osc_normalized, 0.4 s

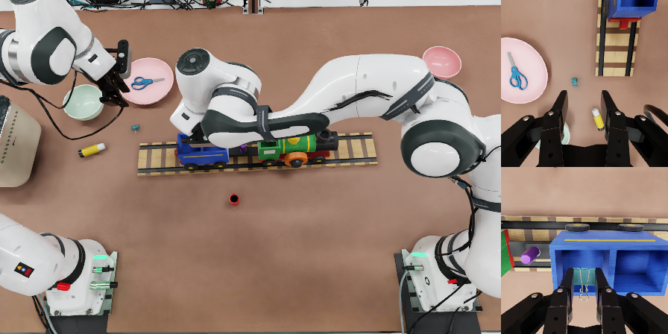R 343 134 143, 0 1 -100, -6 100 1, 26. L 428 372 242, 1 -13 -99, -100 -5 0, 43. Camera -94 16 1035, 36 1 -93, -1 -100 -1

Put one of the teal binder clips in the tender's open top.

[0.004, -0.003, -0.004, 0.000, 0.000, 0.000, 1.00, 0.000, 0.000, 0.000, 0.000, 0.000, 0.000, 0.00]
